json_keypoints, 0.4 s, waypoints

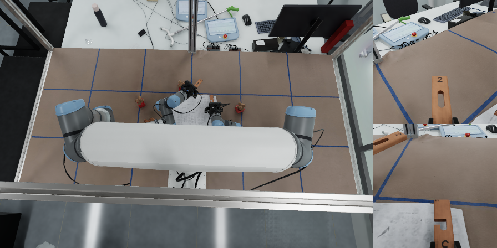R 472 -174 55, 74 4 -68, 6 -100 1, 27. L 578 -29 133, 64 -43 -63, -62 -78 -9, 27. Camera -181 -4 1635, 30 1 -95, 3 -100 -1
{"right": {"points": [383.7, -178.1, 136.5, 470.5, -150.2, 55.0, 473.5, -196.9, 55.6]}, "left": {"points": [501.1, 23.0, 209.2, 563.7, -47.5, 131.3, 592.8, -10.6, 135.6]}}

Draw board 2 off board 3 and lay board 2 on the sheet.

{"right": {"points": [384.0, -178.1, 136.6, 471.5, -163.6, 55.2, 472.8, -183.6, 55.5]}, "left": {"points": [421.2, 29.9, 158.5, 498.7, -1.8, 71.9, 503.8, 18.0, 71.7]}}
